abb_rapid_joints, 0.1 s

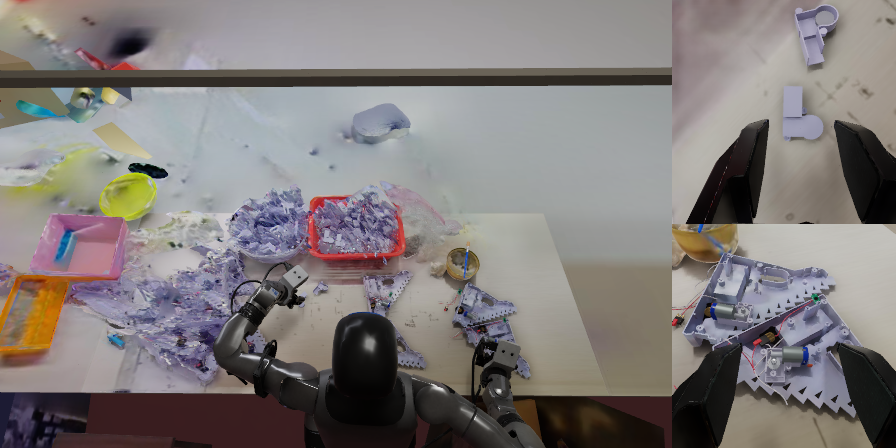R joints 60 -68 -12 -24 74 -26 -12, 164 -360 87, 85 -26 -46, -29 -96 1, 58. L joints -53 80 -42 -9 -58 58 -25, 291 190 55, 32 -35 -88, -70 -71 3, 40. Camera -120 45 1102, 54 3 -84, 5 -100 -1
T_ROB_R: MoveAbsJ [60.3,-67.7,-12.0,-24.3,74.1,-25.6,-12.0], vmax, fine, tool0;
T_ROB_R: g_MoveTo 57.9;
T_ROB_L: MoveAbsJ [-52.9,80.4,-41.8,-8.7,-58.3,57.7,-25.1], vmax, fine, tool0;
T_ROB_L: g_MoveTo 40.0;

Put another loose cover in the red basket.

T_ROB_R: g_MoveTo 59.4;
T_ROB_L: MoveAbsJ [-52.0,80.9,-41.4,-8.5,-58.8,57.4,-24.3], vmax, fine, tool0;
T_ROB_L: g_MoveTo 40.5;
